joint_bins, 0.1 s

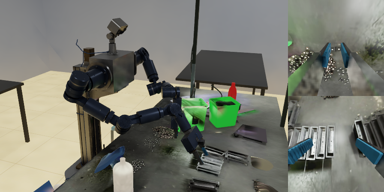R joints 152 -100 37 46 15 -73 -130, 732 -228 96, 57 -3 -82, -6 -100 0, 92. L joints -128 -119 146 -55 -17 99 -69, 495 56 41, 1 1 -100, 12 -99 -1, 22. Torso joints 529. Base. Camera 935 -1523 911, -37 86 -34, 92 39 0

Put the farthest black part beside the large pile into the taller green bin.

128 128 128 128 128 128 128 254 117 128 128 114 116 140 128 48 128 128 128 128
